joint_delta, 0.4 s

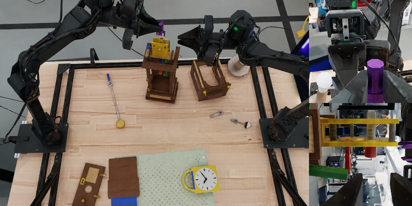R joints -46 86 58 28 -43 -89, 238 -71 351, 6 100 1, 1 -1 100, 20. L joints 43 104 106 -18 54 12, 228 5 428, -20 -97 -16, -98 21 0, 11. Camera -287 1 1009, 41 3 -91, -1 -100 -4

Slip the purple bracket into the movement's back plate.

R500500500500500500499 L500490446544499497489
